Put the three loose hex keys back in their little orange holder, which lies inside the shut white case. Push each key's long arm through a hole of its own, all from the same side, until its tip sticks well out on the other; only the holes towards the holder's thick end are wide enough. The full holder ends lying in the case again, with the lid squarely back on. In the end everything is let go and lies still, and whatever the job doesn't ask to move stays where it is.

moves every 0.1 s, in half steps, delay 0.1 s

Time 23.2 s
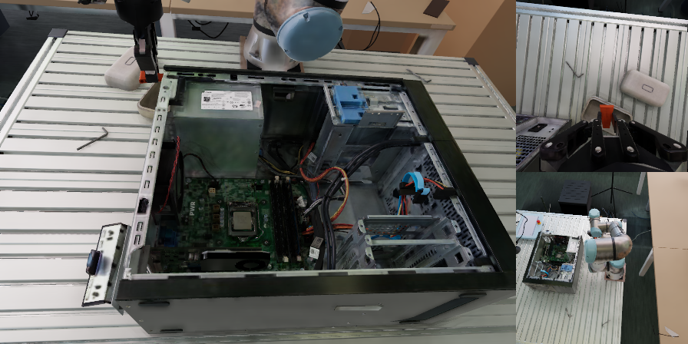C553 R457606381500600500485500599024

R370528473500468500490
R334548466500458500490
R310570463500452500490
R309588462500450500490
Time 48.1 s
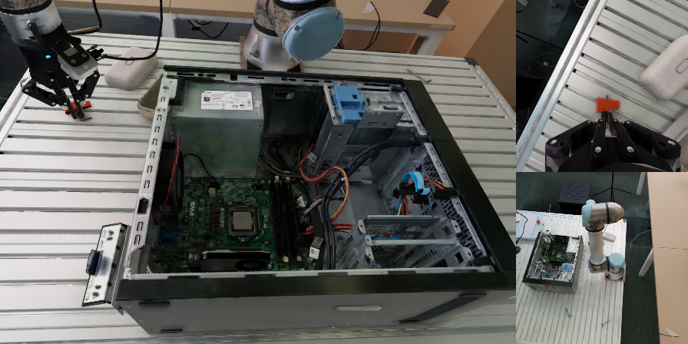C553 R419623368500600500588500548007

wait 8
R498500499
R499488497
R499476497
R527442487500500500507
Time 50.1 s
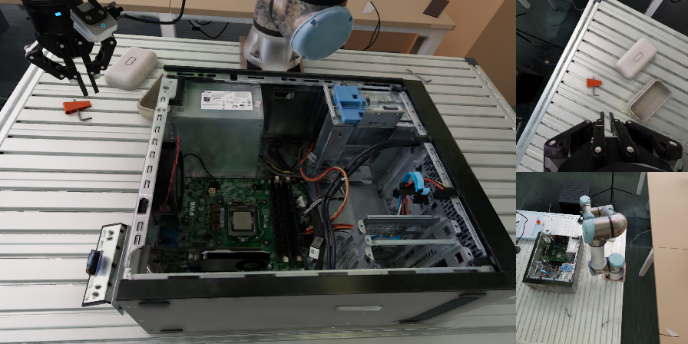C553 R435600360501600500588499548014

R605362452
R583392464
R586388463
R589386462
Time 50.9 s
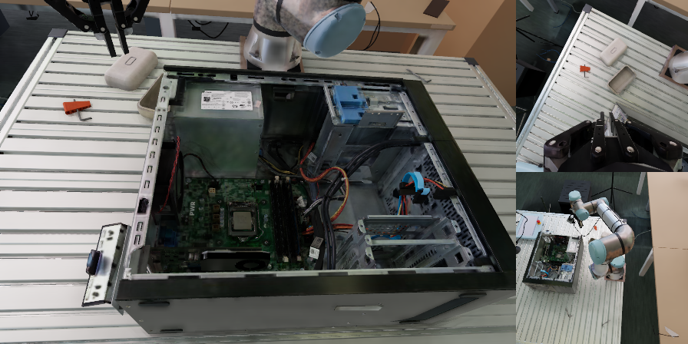C553 R457572351501600500588499548014

R517476493
R509486496
R504492497
R502494496
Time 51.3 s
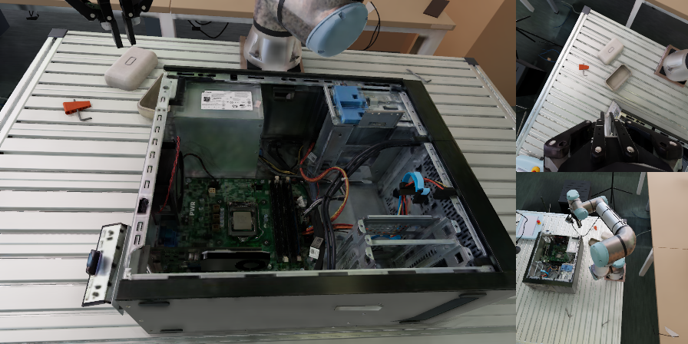C553 R460568350501600500588499548014

R501498498
hold
hold
R504502497
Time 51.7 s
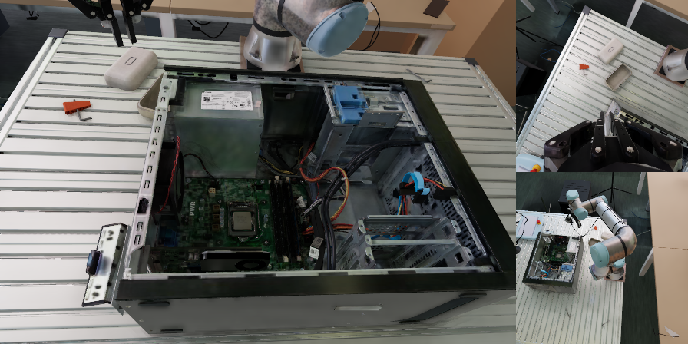C553 R460567349500600500588500548014

R515502488500496500500
R537502471500492500500
R563502451500486500500
R592502432500480500500
R625500417500474500500
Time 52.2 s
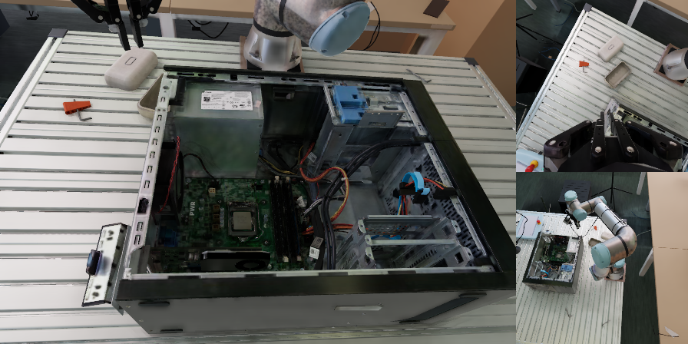C553 R464567346500600500586500551014

R656500408500468500500
R688500402500462500500
R719500404500456500500
R748500412500452500500
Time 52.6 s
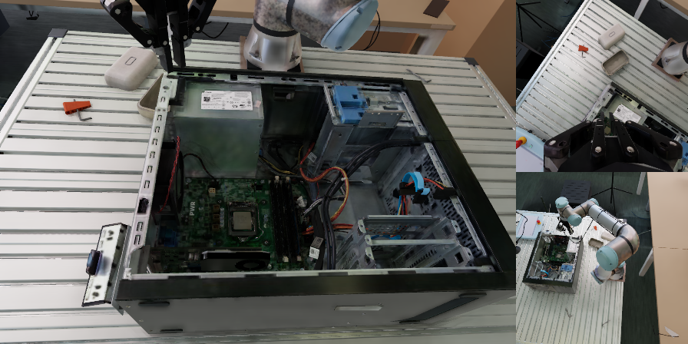C553 R481567336500600500579500561014

R697502438500462500500
R715502451500460500500
R736502467500458500500
R771500482500452500500
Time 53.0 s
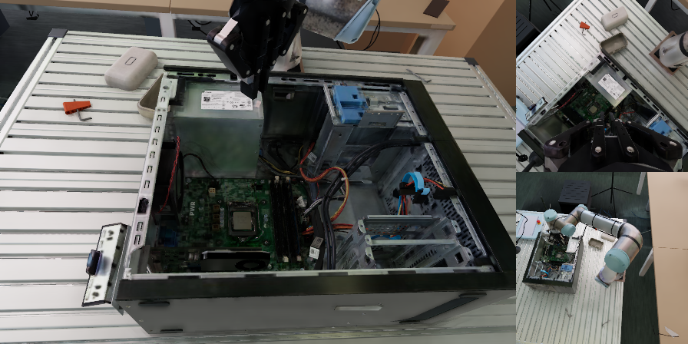C553 R508567327500600500567500574014

R721500493500462500500
R738500512500460500500
R751502535500456500500
R700502534502466501500
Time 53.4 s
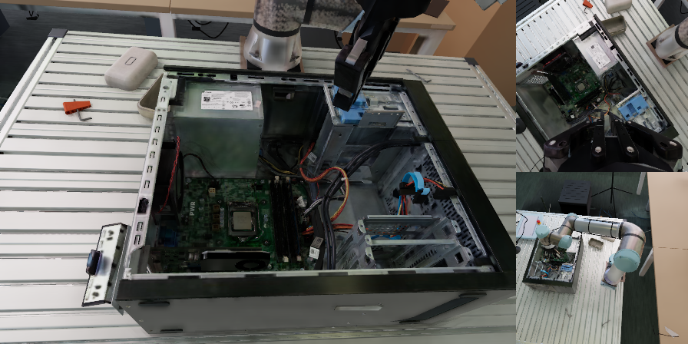C553 R541567325500600499551500586014

R721502555502460501500
R734502578502458501500
R753502607502454501500
R700502592500462500500
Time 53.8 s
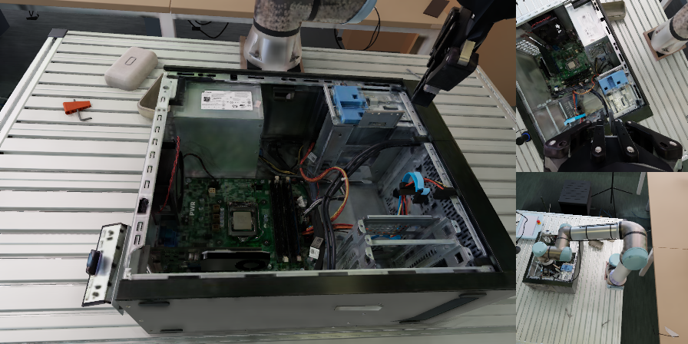C553 R565567331500600500537500593014

R697502611500462500500
R690502625500462500500
R694502645500460500500
R687502657500458500500
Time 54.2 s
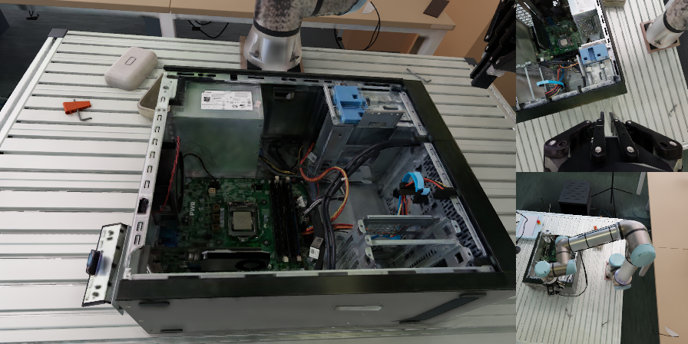C553 R593567346500600500519500598014

R671502662500460500500
R646502654500464500500
R620502639502470501500
R592502616502476501500
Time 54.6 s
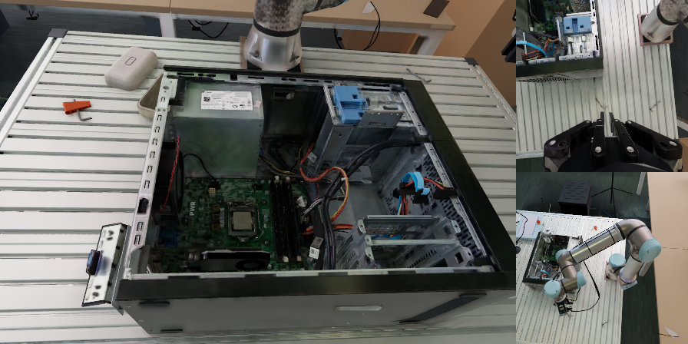C553 R611567363500600500505500600014

R564504586502482501500
R539504556500490500500
R521504533500494500500
R510504516
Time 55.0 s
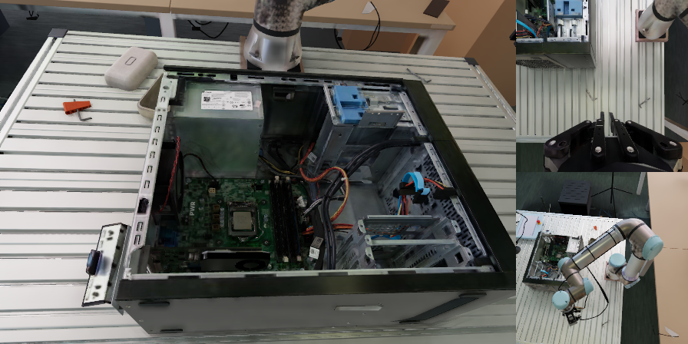C553 R620567374500600500497500600014

R504504506
R501504503
hold
hold
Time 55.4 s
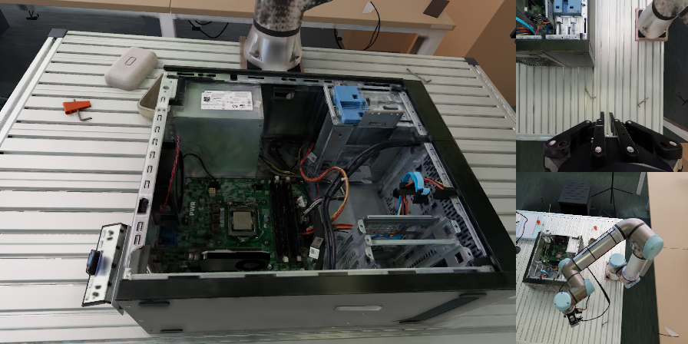C553 R621567376500600500496500600014

hold
R501504503
R505510507500506500500
R511522514500512500500
R516534526500520500500
R523550539500528500500
R528562550500536500500
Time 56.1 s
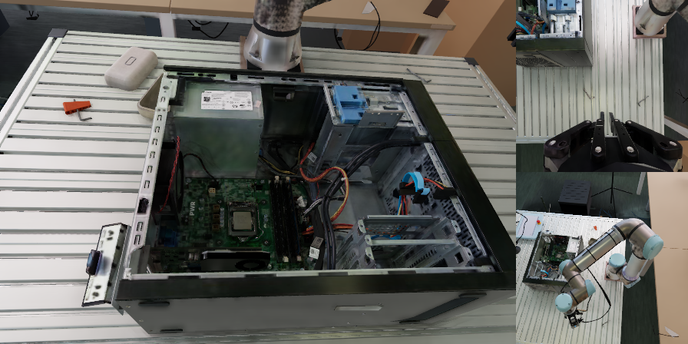C553 R623570378500600500501500600014

R532574561500542500500
R533584573500548500500
R532592583500554500500
R530598591500558500500
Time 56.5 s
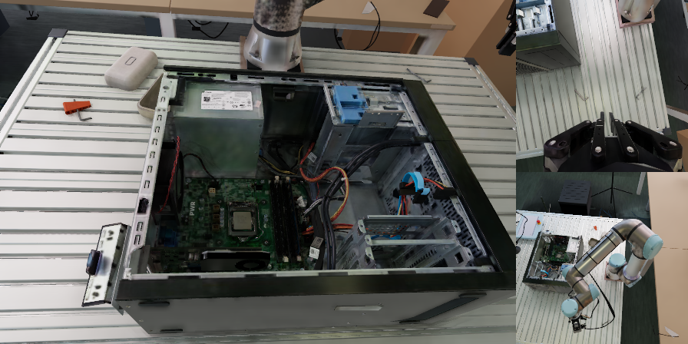C553 R626578384500600500517500599014

R527602598500560500500
R521602605500562500500
R516602606500562500500
R509598607500562500500
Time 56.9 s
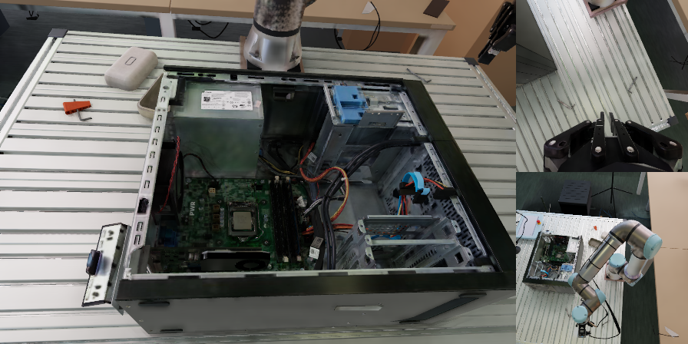C553 R629590396500600500540500591014

R503594605500560500500
R496588601500556500500
R493580593500552500500
R491570585500548500500
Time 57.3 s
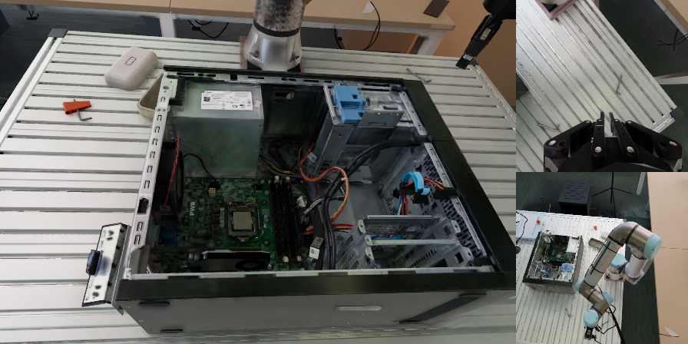C553 R630603410500600500564500577014

R490558573500540500500
R490546560500532500500
R492532543500524500500
R494520526500516500500
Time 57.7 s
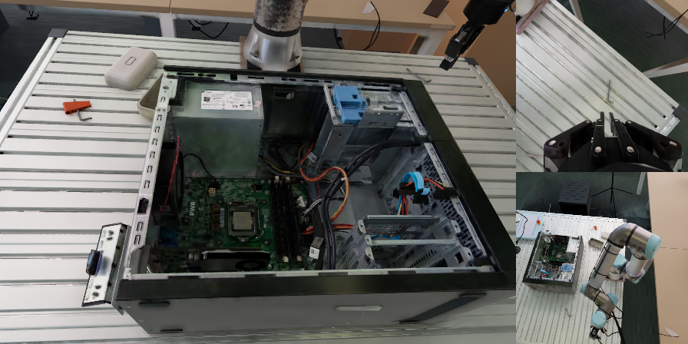C553 R629609418500600500575500566014

R497512514500510500500
R499506506
R500502504
R499502502
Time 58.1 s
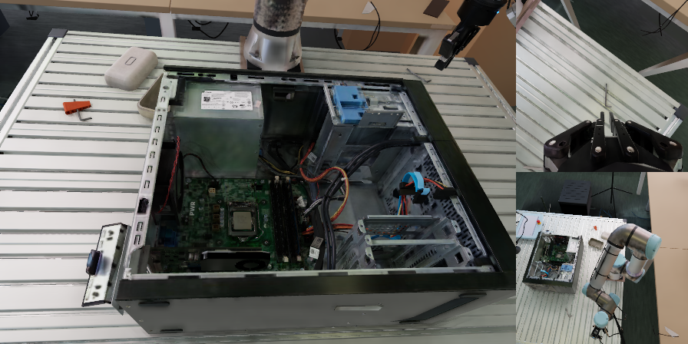C553 R628611420500600500578500562014

hold
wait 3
R493524510
R478566529500504500500
R469586540500508500500
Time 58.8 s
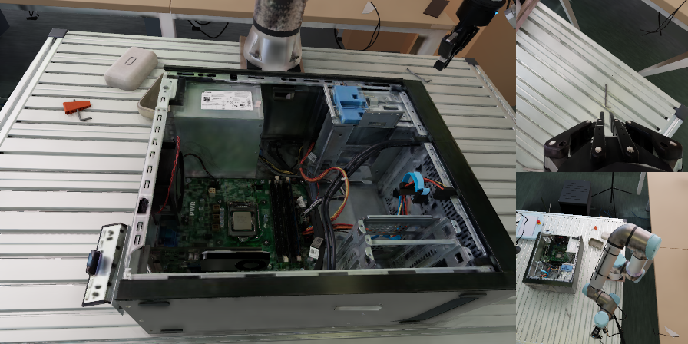C553 R628612421500600500579500562014

R472576537500508500500
R478554527
R487530516
R494514508
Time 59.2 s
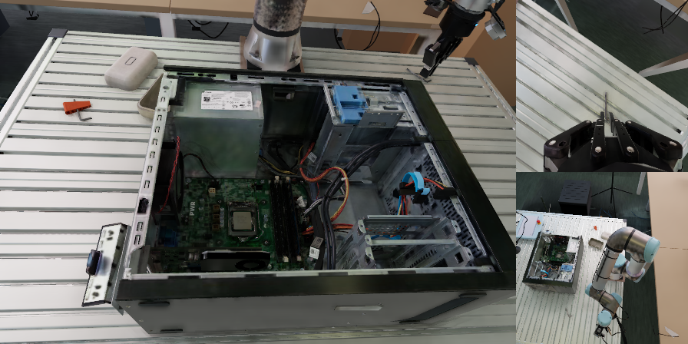C553 R625621425500600500580500560014

R496506503
hold
hold
hold
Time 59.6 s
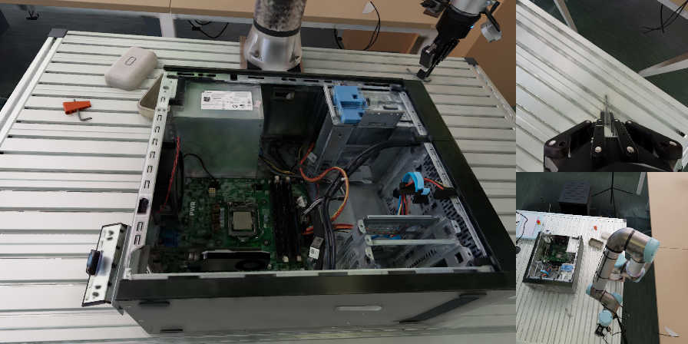C553 R624622426500600500581500559014

hold
R500502500
R500504500
hold
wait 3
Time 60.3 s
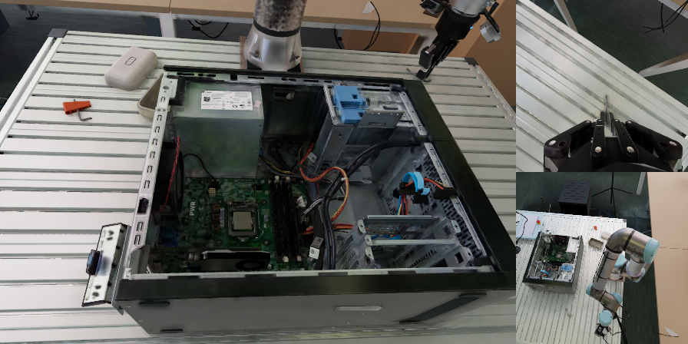C553 R624623426500600500581500559014

hold
hold
hold
R500500500
R500502500
R500502500
R500502500
R500500500
hold
hold
hold
R500500500
R500502500
hold
hold
hold
hold
hold
hold
hold
R500502500
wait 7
R500502500
R500502500
hold
hold
hold
hold
hold
hold
R500502500
R500502500
hold
R500500500
hold
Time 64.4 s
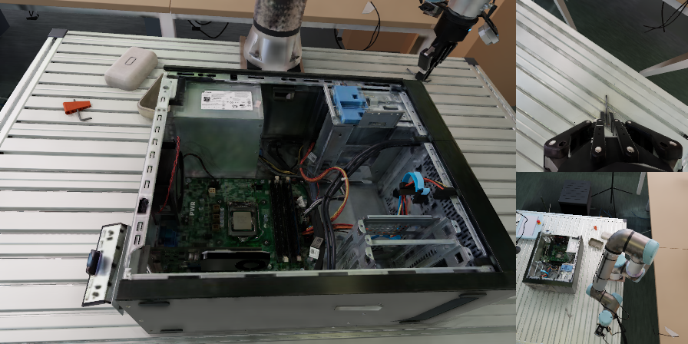C553 R624624426500600500581500559014

hold
hold
R500500500
R500502500
hold
hold
hold
hold
hold
hold
R500500500
hold
hold
hold
hold
hold
hold
hold
R500498500
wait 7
R500498500500500500486
R500498500500500500486
R500498500500500500486
hold
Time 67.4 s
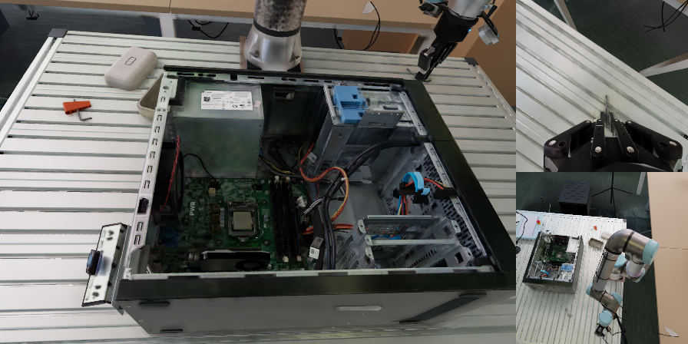C553 R624624426500600500581500559009

R502498501500500500495
hold
hold
hold
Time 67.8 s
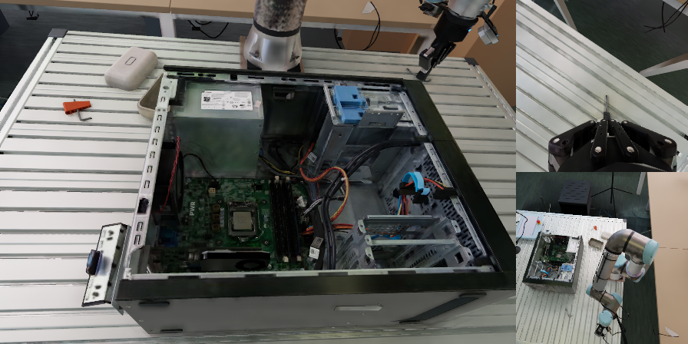C553 R624624426500600500581501559002

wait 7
R498488499
R498476499
R484442474
R468412448
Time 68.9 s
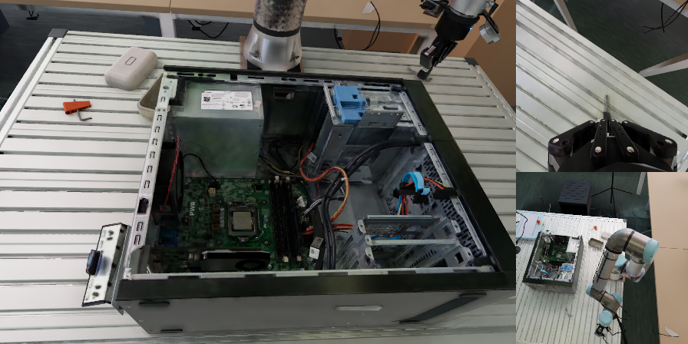C553 R624622426500600500581501559002

R455386424
R445370410
R438362401
R451392424
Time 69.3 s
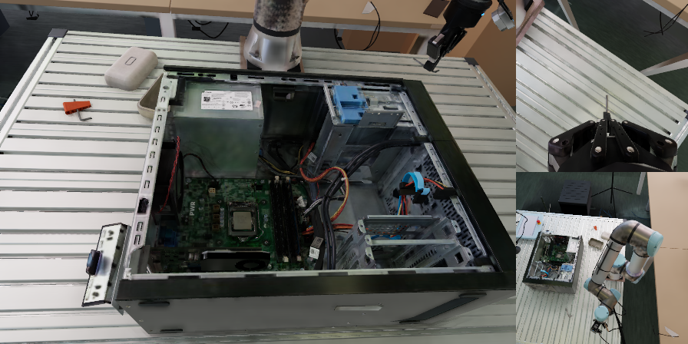C553 R619608416500600500581500559002

R450392421
R447388418
R443376409
R438366401
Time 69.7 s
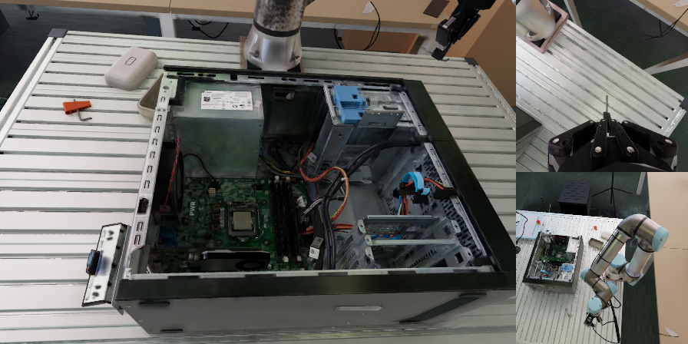C553 R614596408500600500581500559002

R435360398
R449392423
R449392423
R448388420
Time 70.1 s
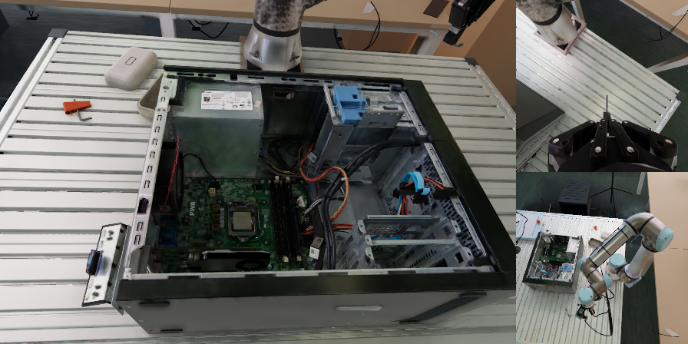C553 R607581397500600500581500559002

R458412436
R470436453
R480464472
R489482486
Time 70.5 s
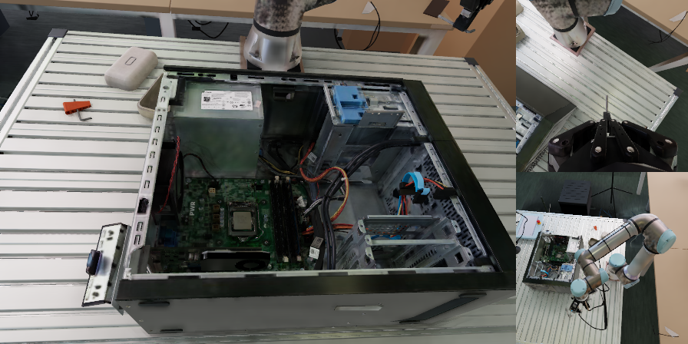C553 R602570389500600500581500559002

R495492493
R497496496
hold
hold
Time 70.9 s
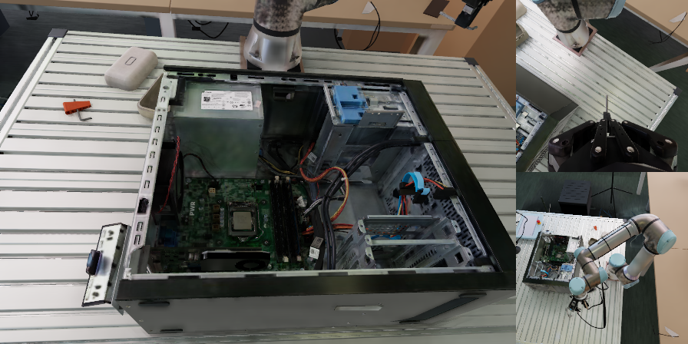C553 R601568388500600500581500559002

hold
R498502495
R490500479
R478498455500502500498
R462498425501506498498
R439496395501510498498
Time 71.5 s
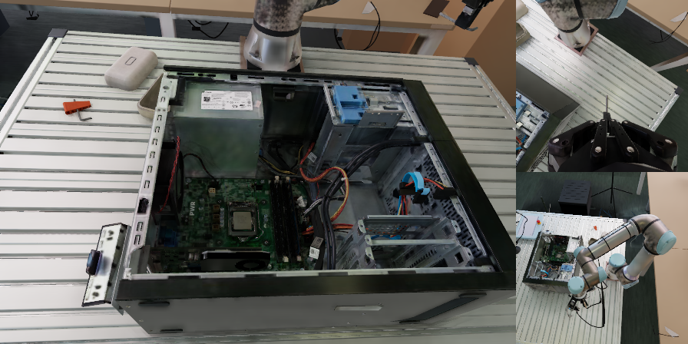C553 R600568385500600500581500559002

R414494367501512498498
R389494348500514500498
R358492332500516500498
R326492325500518500498
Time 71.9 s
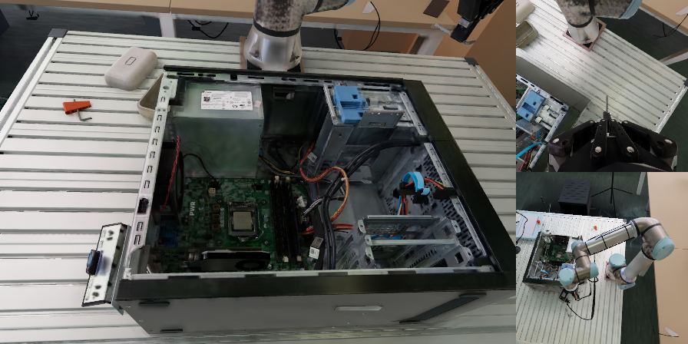C553 R591567370500600500583500555002

R295490325502520501498
R333492369502516501498
R309492377502516501498
R284492387500518500498
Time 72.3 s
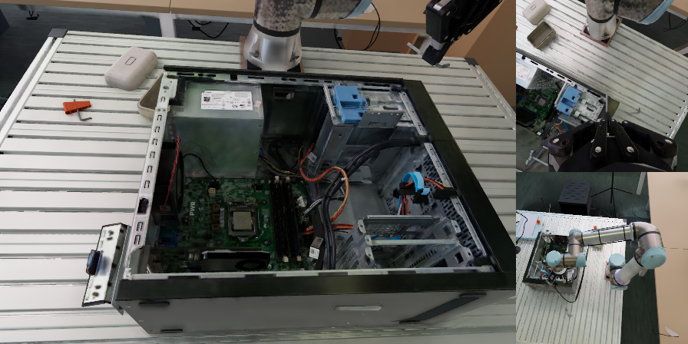C553 R569566350500600500587500549002

R245492392500520500498
R292494420500516500498
R269492435500518500498
R251492455500518500498
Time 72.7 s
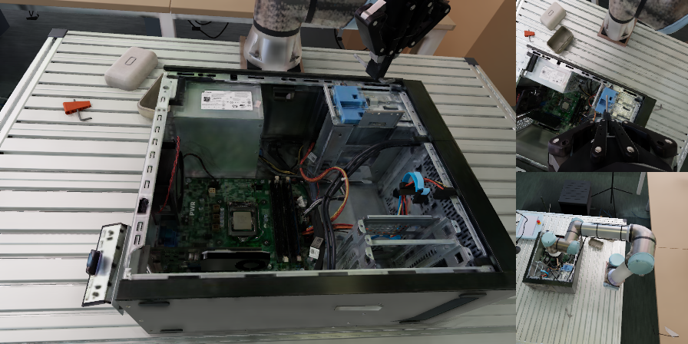C553 R543565337500600500591500542002

R302494472500514500498
R277494489500516500498
R263494508500516500498
R240492528500518500498
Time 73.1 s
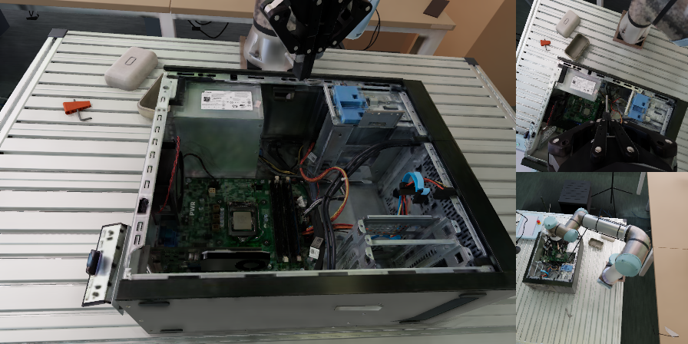C553 R516564333500600500593500536002

R293494528501514498498
R293494546501514498498
R302496559501514498498
R303496571500514500498
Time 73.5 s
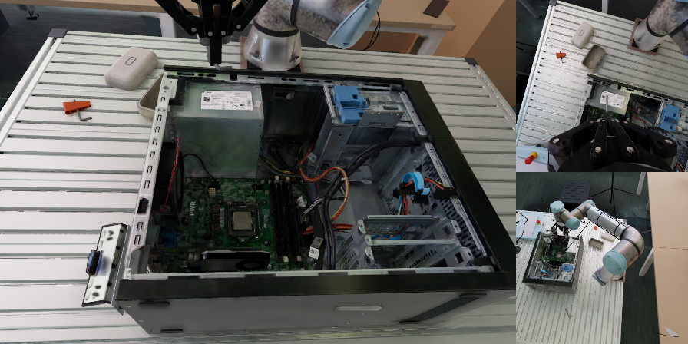C553 R489562336500600500596500530002

R312496580500514500498
R334496580500514500498
R366496571500510500498
R403498554500508500498
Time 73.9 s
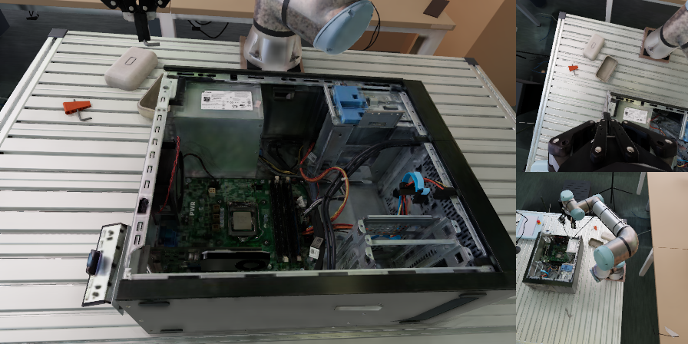C553 R464562346500600500597500523002

R439500537
R467502521
R483502512
R493502505
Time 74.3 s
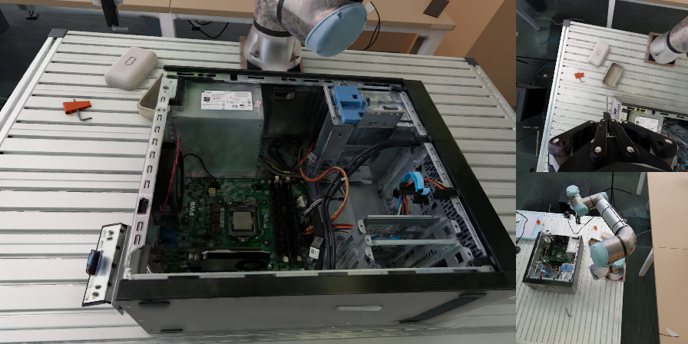C553 R457561350500600500598500521002

R496502503
hold
R487512498
R459542497500498500498
R417588496500494500498
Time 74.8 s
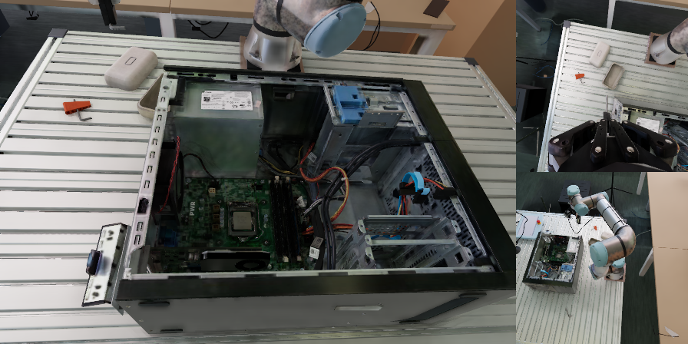C553 R456562351500600500598500521002

R376640502500490500498
R343688515500488500498
R371658516500490500498
R366680531501490498498
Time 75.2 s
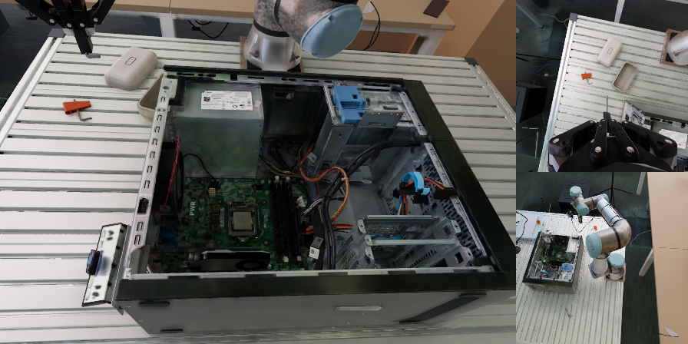C553 R442576350500600500597500524002

R371692547501488498498
R376704559501488498498
R392696562500488500498
R420658556500490500498
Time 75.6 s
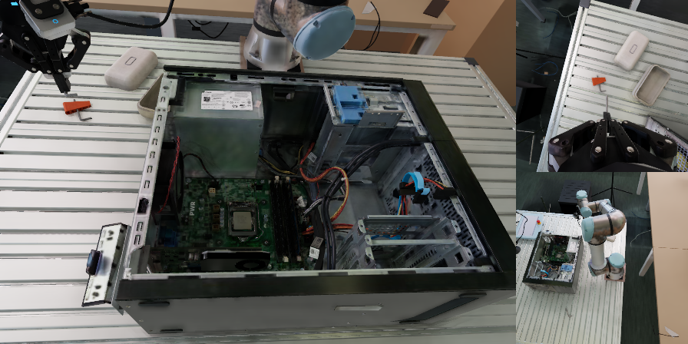C553 R426598355500600500596500529002

R451608540500494500498
R474564525
R489534512
R497516505
